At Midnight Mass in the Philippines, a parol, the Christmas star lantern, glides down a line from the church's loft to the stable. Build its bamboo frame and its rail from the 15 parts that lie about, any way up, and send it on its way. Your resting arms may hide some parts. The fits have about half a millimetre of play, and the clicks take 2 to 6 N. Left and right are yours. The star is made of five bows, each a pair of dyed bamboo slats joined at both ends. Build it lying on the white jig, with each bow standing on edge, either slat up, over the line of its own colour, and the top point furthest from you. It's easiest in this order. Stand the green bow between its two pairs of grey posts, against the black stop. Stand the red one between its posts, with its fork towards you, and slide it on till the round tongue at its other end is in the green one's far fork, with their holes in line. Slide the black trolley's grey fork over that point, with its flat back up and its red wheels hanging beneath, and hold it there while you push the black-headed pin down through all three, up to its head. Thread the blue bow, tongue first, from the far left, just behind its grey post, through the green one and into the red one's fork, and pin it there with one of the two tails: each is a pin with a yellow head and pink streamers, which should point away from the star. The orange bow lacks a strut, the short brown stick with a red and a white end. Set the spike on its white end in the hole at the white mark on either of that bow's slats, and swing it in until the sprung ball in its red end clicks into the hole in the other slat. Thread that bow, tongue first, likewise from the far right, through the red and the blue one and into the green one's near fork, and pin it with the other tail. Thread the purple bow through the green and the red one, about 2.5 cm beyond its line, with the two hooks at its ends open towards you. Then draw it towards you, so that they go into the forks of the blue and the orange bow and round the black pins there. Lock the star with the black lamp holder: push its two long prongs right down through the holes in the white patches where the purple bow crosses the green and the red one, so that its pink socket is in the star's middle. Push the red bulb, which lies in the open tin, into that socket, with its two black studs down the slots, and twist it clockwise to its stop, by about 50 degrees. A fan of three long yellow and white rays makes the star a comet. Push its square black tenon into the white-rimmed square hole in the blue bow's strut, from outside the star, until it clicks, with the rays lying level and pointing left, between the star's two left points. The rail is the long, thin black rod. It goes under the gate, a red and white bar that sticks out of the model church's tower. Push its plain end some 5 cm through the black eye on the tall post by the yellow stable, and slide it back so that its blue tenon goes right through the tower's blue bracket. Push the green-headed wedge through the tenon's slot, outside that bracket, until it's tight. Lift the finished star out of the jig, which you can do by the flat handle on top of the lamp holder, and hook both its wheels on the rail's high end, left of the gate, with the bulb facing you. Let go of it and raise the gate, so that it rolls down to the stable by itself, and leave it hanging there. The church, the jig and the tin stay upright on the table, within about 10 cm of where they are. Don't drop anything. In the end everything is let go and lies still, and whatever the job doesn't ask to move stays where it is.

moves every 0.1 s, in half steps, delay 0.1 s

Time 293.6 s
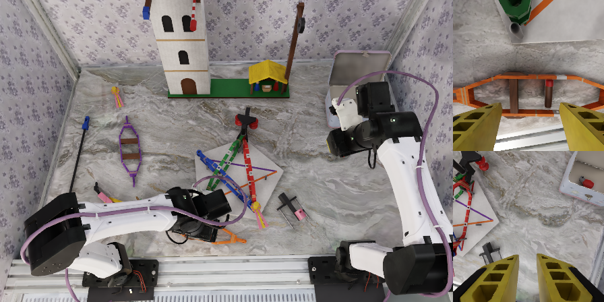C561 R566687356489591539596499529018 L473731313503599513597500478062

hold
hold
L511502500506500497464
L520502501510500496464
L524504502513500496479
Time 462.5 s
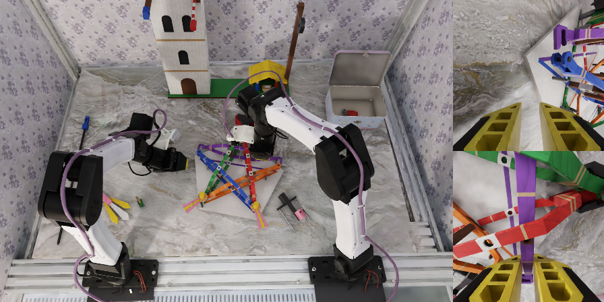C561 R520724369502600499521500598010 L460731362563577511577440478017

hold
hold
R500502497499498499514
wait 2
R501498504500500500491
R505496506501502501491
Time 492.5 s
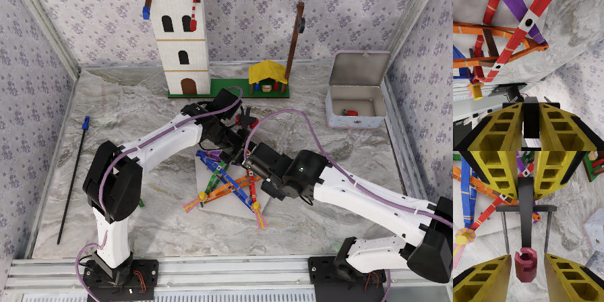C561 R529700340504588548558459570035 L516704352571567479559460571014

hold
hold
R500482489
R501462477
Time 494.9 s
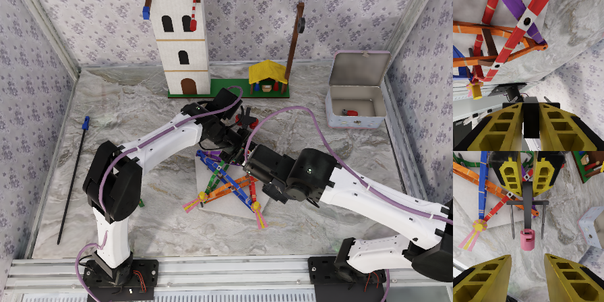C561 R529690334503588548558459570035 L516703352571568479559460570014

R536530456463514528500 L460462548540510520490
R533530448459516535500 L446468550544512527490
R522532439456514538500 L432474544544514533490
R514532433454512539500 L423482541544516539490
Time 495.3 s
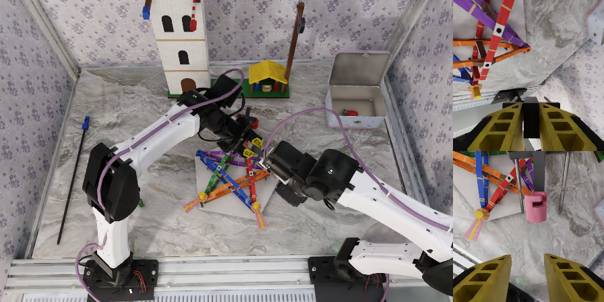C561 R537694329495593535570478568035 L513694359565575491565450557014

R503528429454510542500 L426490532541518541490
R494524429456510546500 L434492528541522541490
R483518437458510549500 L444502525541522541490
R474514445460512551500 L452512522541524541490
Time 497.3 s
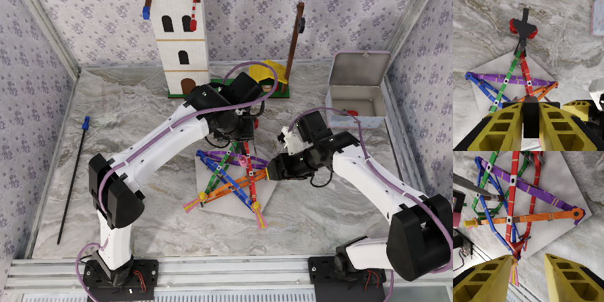C561 R526712347444583509581552525035 L502688365521592534598480493014

R466498596507508534500 L492496518526512525490
R468496589509506533500 L494496517524512524490
R467482571512502527500 L494496517520508519490
R468474551513498523500 L494510520522508521490
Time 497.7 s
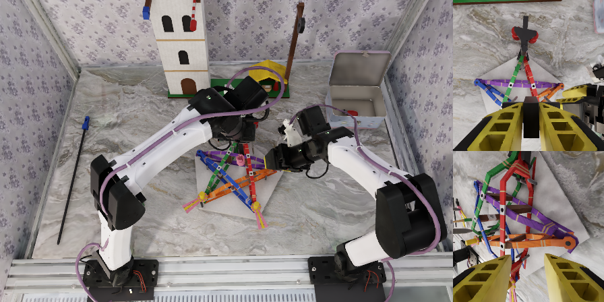C561 R525716356439579511579559517035 L503687365516590540598489485014

R470470538513496520500 L494520520523508519490
R475472531512496519500 L495526518523508519490
R476474527509496519500 L498526518518506513490
R478476526508494517500 L499510523518502508490
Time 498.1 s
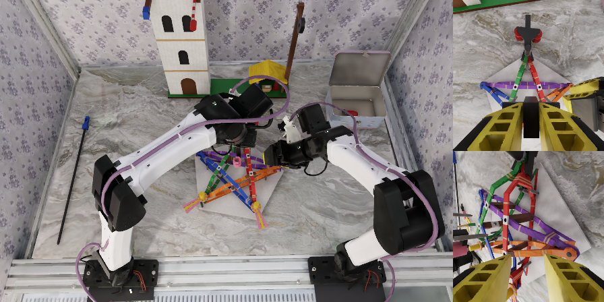C561 R524715358437576514577560519035 L502692364510590542598498481014

R481480523507496513500 L500506524518500502490
R487486515505496509500 L498512521515500502490
R493492504503498506500 L496514517513500502490
R497498500 L499506517514500501490
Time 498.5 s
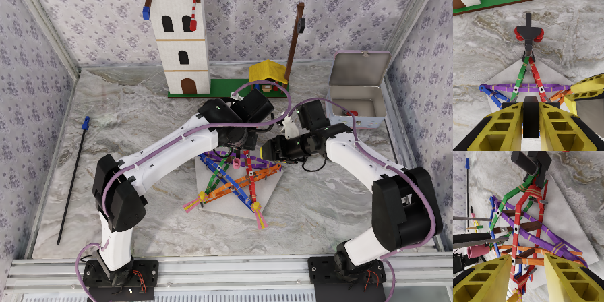C561 R521713361432572515573564522035 L502695365509590543598499481014

L499498517516500499490
L498492515514500501490
R501504499 L498488515514500501490
R501504499 L498486515514500501490
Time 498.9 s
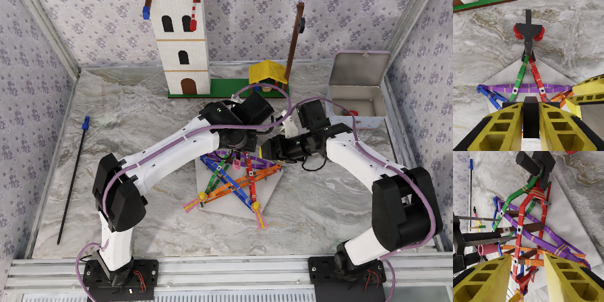C561 R521712361432572515573565522035 L502696365509590543598499481014

R501504499 L498486515514500501490
R501504499 L498484515514500501490
R501504499 L497486511513500499490
R501504499 L495488507508500500490
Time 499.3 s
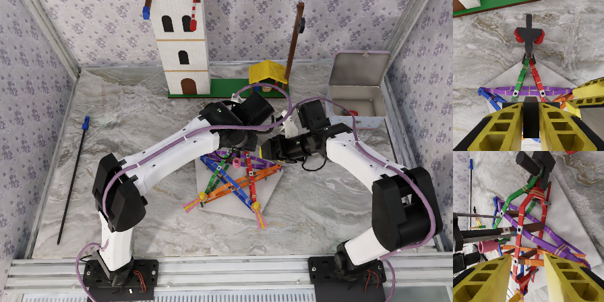C561 R521712361432572515573565522035 L502696367509588547598501480014

R501504499 L497490503
R501504499 L500494503
hold
hold
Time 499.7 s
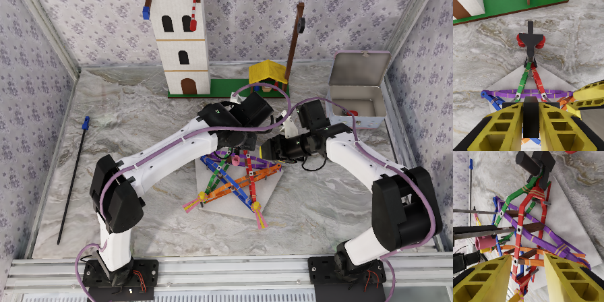C561 R521712361432572515573565522035 L502695368509587549598501480014

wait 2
L499504499
L500506497
L500508497
L501510499500500497490
L501506499
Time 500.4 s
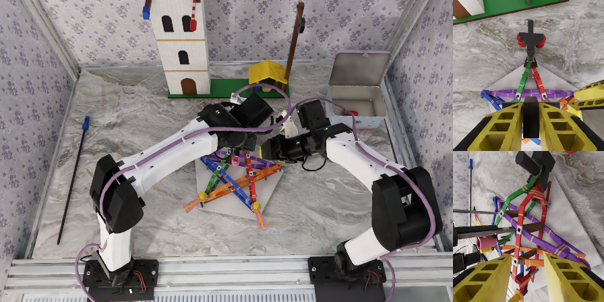C561 R521712361432572515573565522035 L502696367509587549598501480014

hold
L504498502
hold
hold
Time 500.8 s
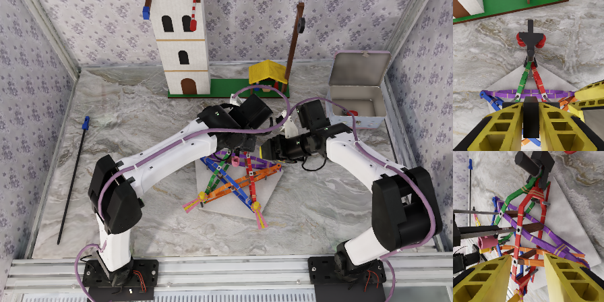C561 R521712361432572515573565522035 L502696367509586550598501480014

hold
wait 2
L500504500
L500506500
L501508499
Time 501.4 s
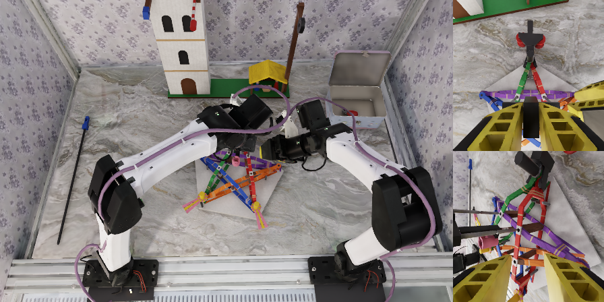C561 R521712361432572515573565522035 L502696367509586550598501480014

L501508499
L501508499
L501508499
L503508500
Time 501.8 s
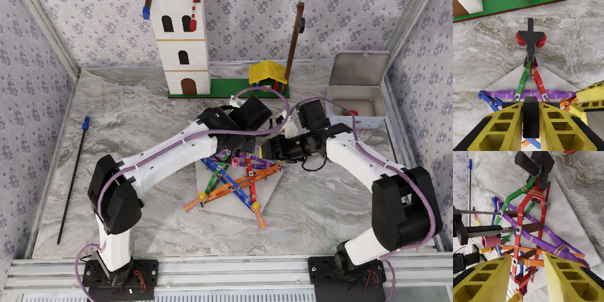C561 R521712361432572515573565522035 L502698367509586550598501480014

L503508500
L503508500
L501510499
L500510500
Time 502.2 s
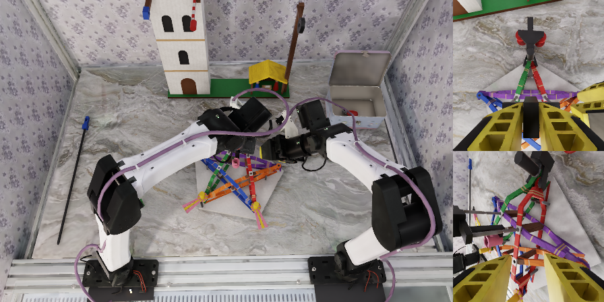C561 R521713361432572515573565522035 L502699367509586550598501480014

L503510500
L503506500
hold
hold
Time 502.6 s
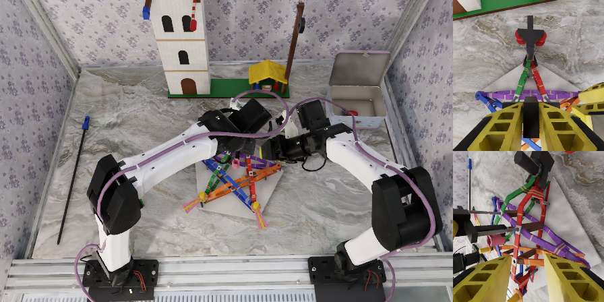C561 R521713361432572515573565522035 L502700367510586550598500480014

hold
L500508500
L500512500
L500516500
L503514500497500500490
L501514499
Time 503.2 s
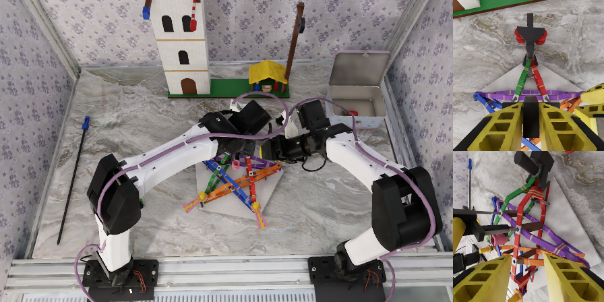C561 R521713361432572515573565522035 L502701367510586550598500480014

L501518499
L501522499
L501526499
L501530499
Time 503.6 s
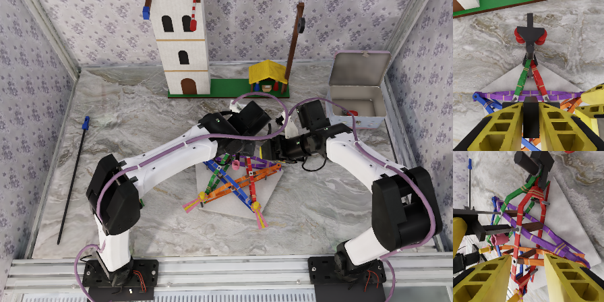C561 R521713361432572515573565522035 L502702367510586550598500480014

L503534500
L503534500
L503532500
L503532500
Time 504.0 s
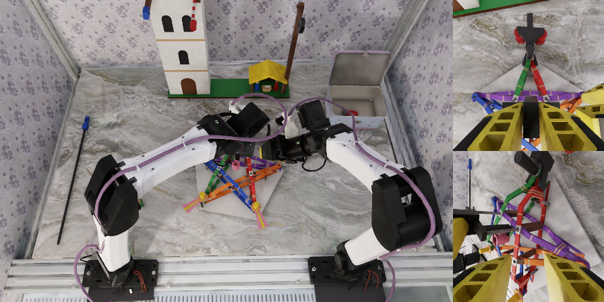C561 R521713361432572515573565522035 L502702367511586551598499480014

L503532500
L503530500496500504490
L503530500496500504490
L503530500496500504490
L503530500496502504490
L503528500496502504490
L503528500
L503528500
L503528500
L503528500
L503528500
L503528500
L503528500
L503528500
L503528500
L503520500
L503512500497500503490
L501506501
L501502501
hold
L503502503494500505490
L503502503493500504490
L501502504491500505490
L501504504490500504490
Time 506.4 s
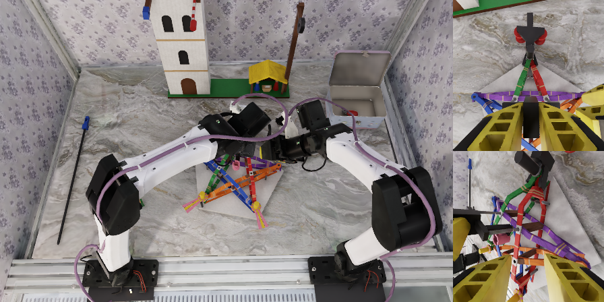C561 R521713361432572515573565522035 L502702367510586550598500480014

L501504504490500504490
L500504503490500504490
L500504500491502502490
L500504500491502502490
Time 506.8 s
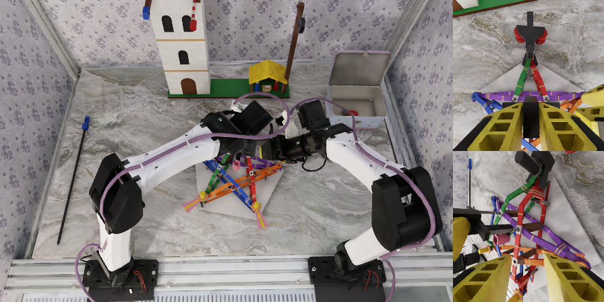C561 R521713361432572515573565522035 L502702368509587549598501480014

L500504500493502501490
L500504500493502501490
L499504499
L500504497
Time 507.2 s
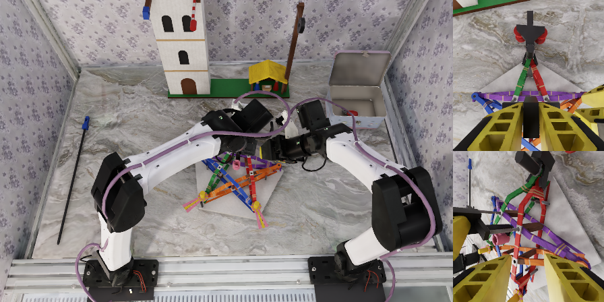C561 R521713361432572515573565522035 L502702368509588547598501480014

L500504497
L500504497
L500504497
L500504497
L500504497
L500504497
L500504497
L499504496501500499490
L499504496503502500490
L499506496504502499490
L497508497
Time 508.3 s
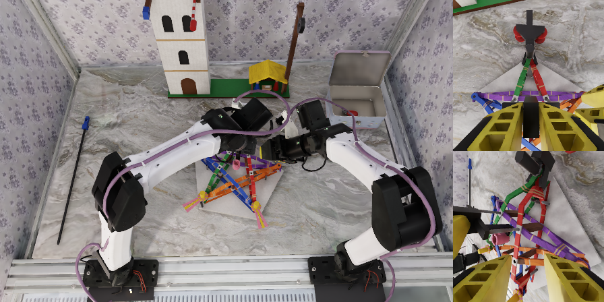C561 R521713361432572515573565522035 L502702368509588547598501480014

L497510500
L497512500
L499516499
L499518499
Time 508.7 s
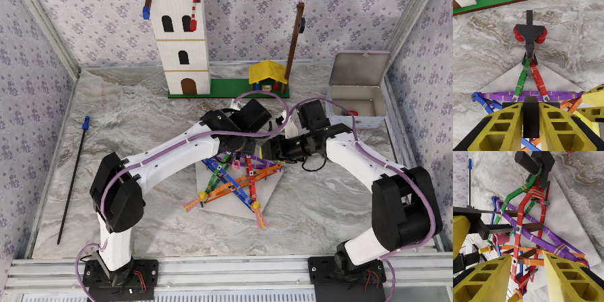C561 R521713361432572515573565522035 L502702368510587548598500479014

L500520500
L500524500504500502490
L500526500
L499526501
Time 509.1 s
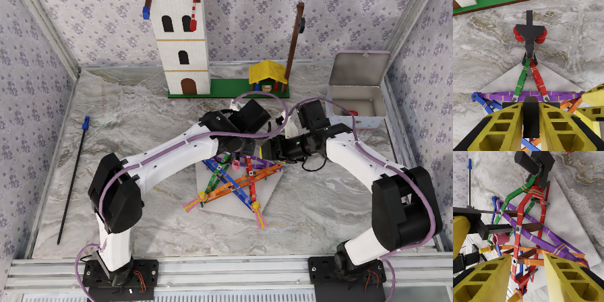C561 R521713361432572515573565522035 L502702368511587548598500479014

L499524501
L499524501
L500524503
L500522503
L498522504
L499522501
L500522503
L500522503
L500522503
L500522503
L500522503
L500522503
L499518501
L500514500506500503490
L500510497506500503490
L500506497508500503490
L502508496508500503490
L502510496508500503490
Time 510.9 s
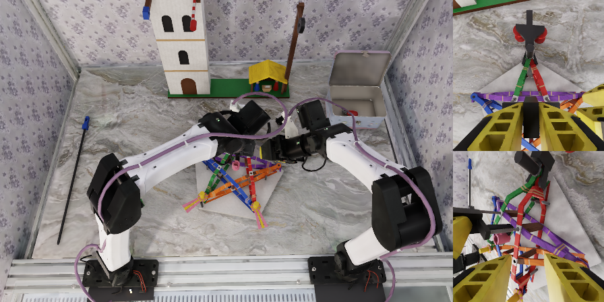C561 R521713361432572515573565522035 L502703368511587549598500479014

L500512497507500502490
L500512497507500502490
L500514497
L501514499
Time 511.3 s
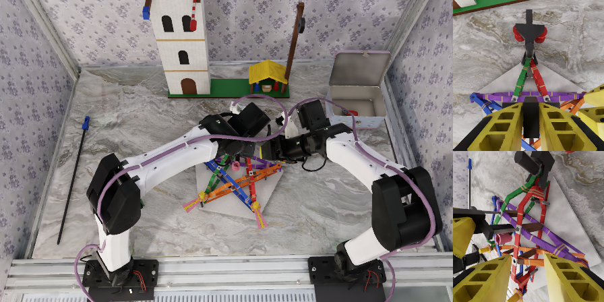C561 R521713361432572515573565522035 L502704367511586549598500479014

L501516499
L501516499
L501514499
L501514499
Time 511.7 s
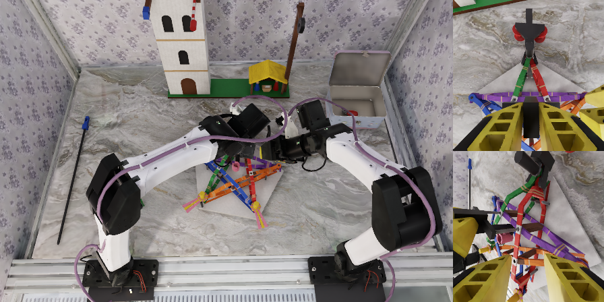C561 R521713361432572515573565522035 L502705367511586550598500479014

L501512499
L501512499
L501512499
L501510499
L501510499
L501510499
L501510499
L501510499
L501510499
L501510499
L501510499
L492528488497500508490
L485548478487502515490
L477570466478502520490
L471590456472504526490
L472588458473504524490
L471598456472504526490
L468608453471504527490
L469614455472504526490
L472618458473504524490
L477616464478504520490
L479618468481502518490
L483610472484502515490
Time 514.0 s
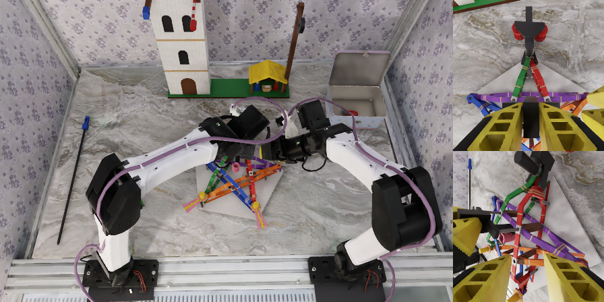C561 R521713361432572515573565522035 L502707367511586550598500479014

L500500500500500500490
L500500500
hold
hold
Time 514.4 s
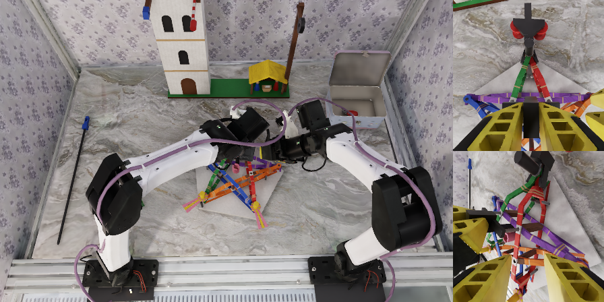C561 R521713361432572515573565522035 L502708367511586550598500479014

hold
hold
L492526486491500508490
L483552472485498516490
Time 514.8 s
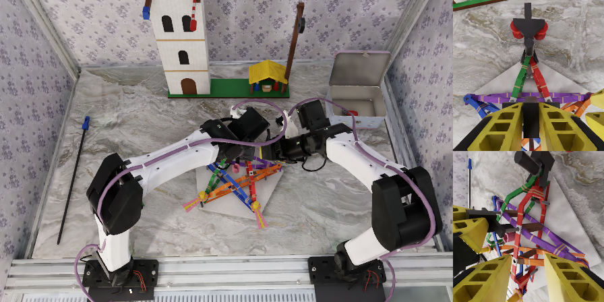C561 R521713361432572515573565522035 L502708367511586550598500479014

L472578461475498523490
L464598452469500528490
L464600452469500528490
L461608449468500530490
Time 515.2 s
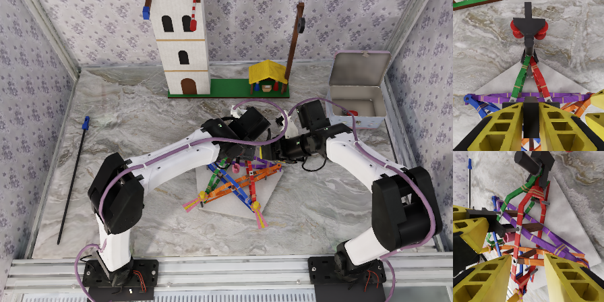C561 R521713361432572515573565522035 L502712367508588547598502480014

L460586447472502526490
L460574450476502522490
L461574452478502520490
L464572457482502516490
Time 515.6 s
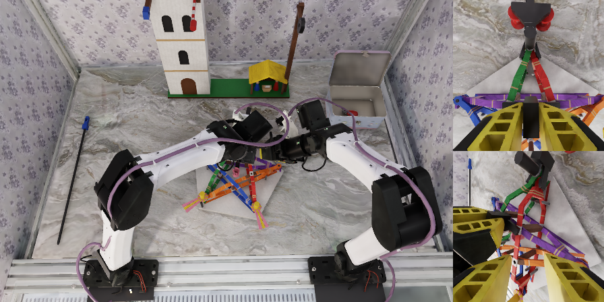C561 R521713361432572515573565522035 L502714367507588546598502480014

L470568465487502515490
L477556472491500511490
L483546478494500508490
L488530487498498504490
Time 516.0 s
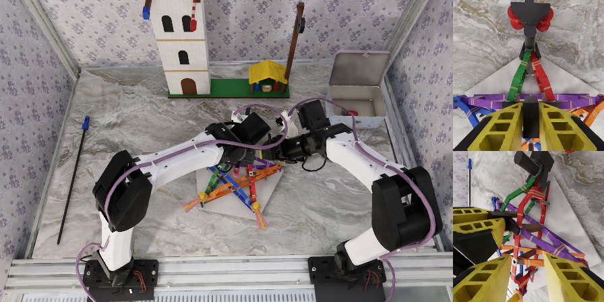C561 R521713361432572515573565522035 L502714367509588547598501480014

L493512495504498502490
L492514494
L492514494
L490514493
L490514493
L490514493
L492514494
L492514494
L490516493
L492514494
L492514494
L490514493
L492514494
L492514494
L499504496501500501514
L504492499500500500513
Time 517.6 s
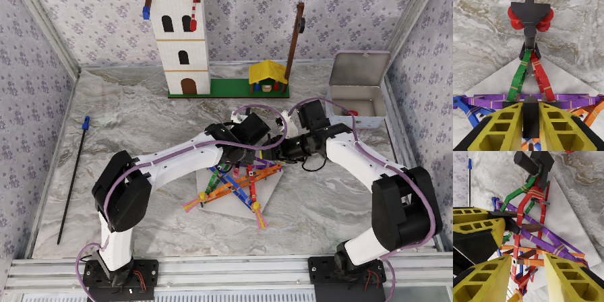C561 R521713361432572515573565522035 L502714367509588547598501480014

L504488496500500500512
L497472497
L491440481506498503500
L486406464507498502500
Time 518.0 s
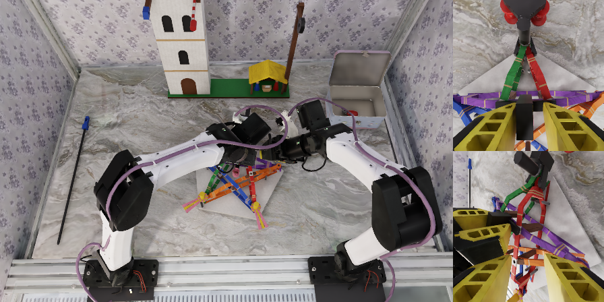C561 R521713361432572515573565522035 L503716366510590543598499478026

L489408470510498502500
L488418481513496499500
L492428494514494495500
L493436501516492494500
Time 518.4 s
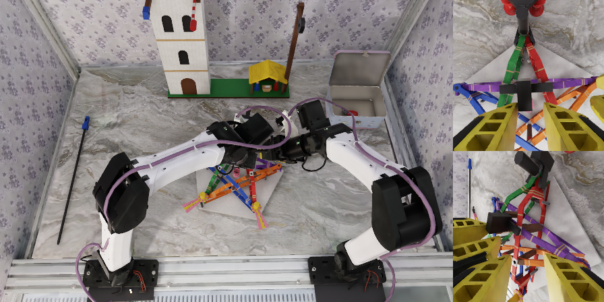C561 R521713361432572515573565522035 L502712361508591540597502476026

L493436504516492494500
L495440507516494494500
L494454511514494495500
L491478511511496500500
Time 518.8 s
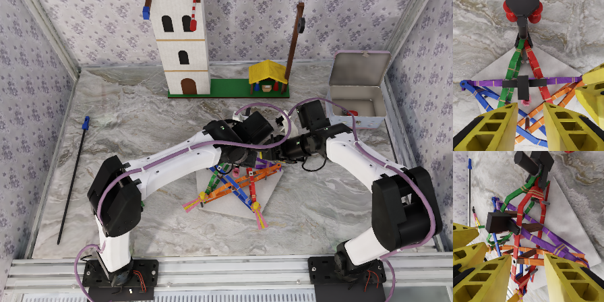C561 R521713361432572515573565522035 L503704361511589544597499478026

L491500508506496503500
L496508504
L499510501
L500510500
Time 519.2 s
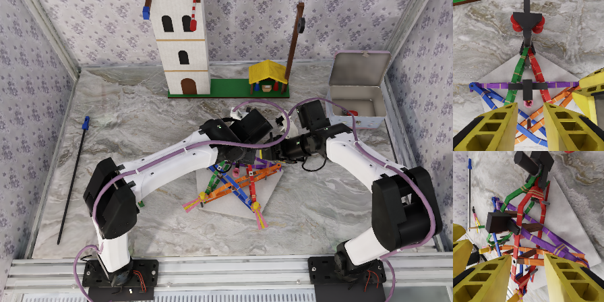C561 R521713361432572515573565522035 L502703362510588547598500480026

L500510500
L500510500
L500510500
L500510500
L500510500
L501510499
L501508499
L503506500
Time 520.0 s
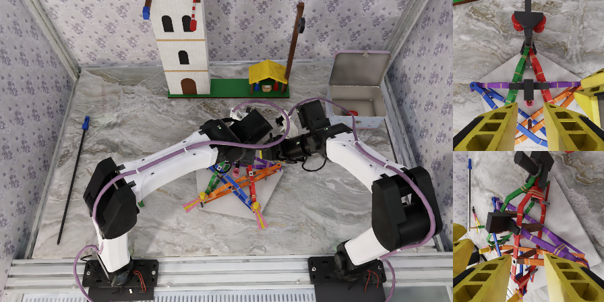C561 R521713361432572515573565522035 L501703361509588547598501480026

L503506500
L503504500
L504504502
L504502502
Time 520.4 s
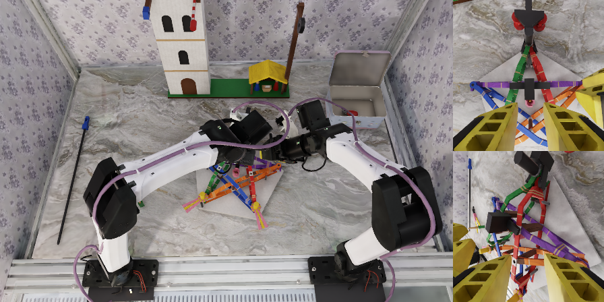C561 R521713361432572515573565522035 L501704361509588547598501480026

L504502502
L504502502
hold
hold
hold
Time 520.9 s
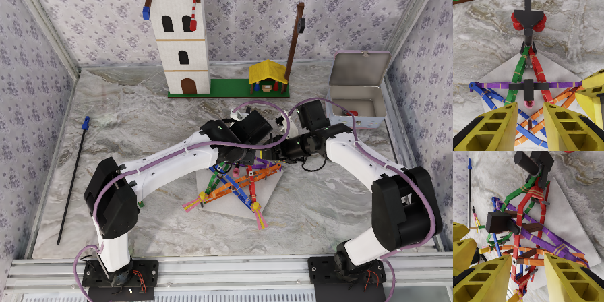C561 R521713361432572515573565522035 L502704362509588547598501480026

hold
hold
R518490505506500492500 L472488504500494500522
R535480511512502486500 L444478508500486500522
R550470519516504479500 L419470512503480500512
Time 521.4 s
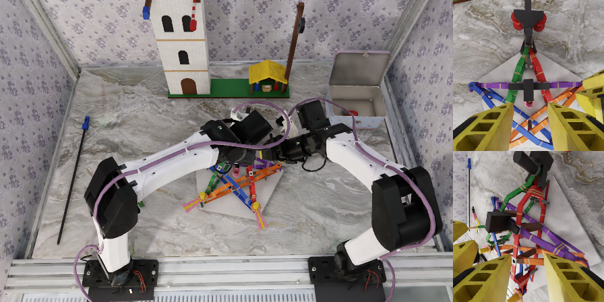C561 R522714360434574514575563520035 L501705361508588546598502480047

R544464522519502482500 L425462510503482497500
R547452522525500480500 L416450506506478497500
R552446518526500478500 L409448502504476499500
R563444518528500474500 L392454498504472502500
